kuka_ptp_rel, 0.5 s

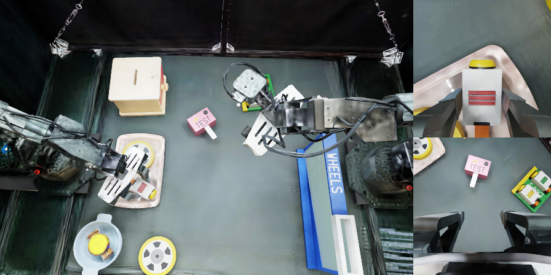R joints 2 -5 9 -21 67 45, 47 -65 232, 33 32 -89, 79 -60 7, 49. L joints -13 -14 58 -4 33 -163, -74 222 40, -10 -21 -97, -88 47 -1, 40. Camera -201 28 784, 36 2 -93, 4 -100 -1

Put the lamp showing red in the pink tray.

R: PTP_REL {A1 -0.02, A2 0.02, A3 -0.11, A4 -0.04, A5 0.10, A6 -0.09}
R: GRIP(48.1)
L: PTP_REL {A1 -0.02, A2 0.09, A3 0.03, A4 -0.01, A5 -0.08, A6 0.00}
L: GRIP(0.0)
